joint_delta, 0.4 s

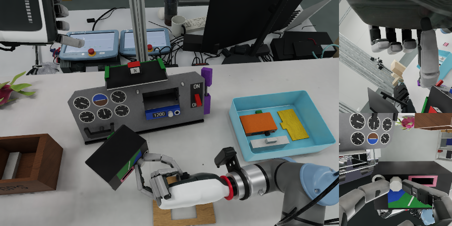R joints 30 -75 107 -150 -116 140, 413 12 244, 65 76 -3, -76 65 0, 17, tips -8 90 233, -5 129 225, -24 81 150, -42 83 144, -64 89 139. L joints -72 -132 -110 8 137 139, 649 155 442, 51 -39 -76, -42 -89 18, 30, tips 5 88 231, 2 141 223, 19 91 151, 38 92 152, 53 88 141. Camera 216 -44 794, 53 -4 -85, -6 -100 1

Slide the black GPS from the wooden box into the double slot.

R500500500500500500483t500500500i500500500 L519510504521499599509t500500500i500499500m500500500
